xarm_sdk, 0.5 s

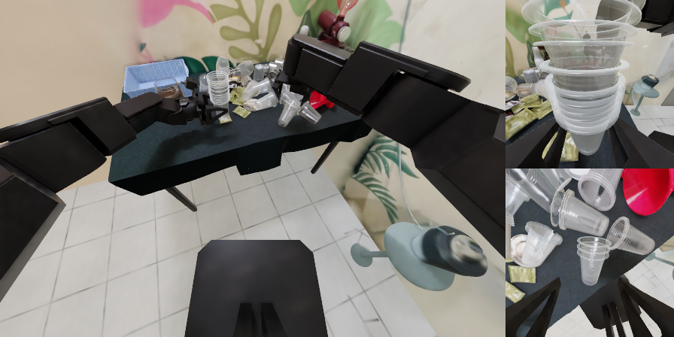R 733 -121 102, 17 -6 -98, -43 -90 -2, 85. L 692 130 99, 31 -95 -7, -95 -31 0, 53. Base. Camera 219 26 454, 51 -1 -86, 0 -100 1
right.set_servo_cartesian([732.6, -120.6, 101.7, -178.8, -10.6, -25.9])
right.set_gripper_position(726)
left.set_servo_cartesian([692.4, 130.1, 98.9, 179.5, -86.2, -71.5])
left.set_gripper_position(447)
base.move(0.0, 0.0, 0.0)

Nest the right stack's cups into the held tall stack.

right.set_servo_cartesian([743.1, -133.1, 93.2, -180.5, -8.1, -29.5])
right.set_gripper_position(700)
left.set_servo_cartesian([692.4, 130.3, 99.0, 179.3, -86.3, -71.2])
left.set_gripper_position(395)
base.move(-0.1, 0.0, 0.0)
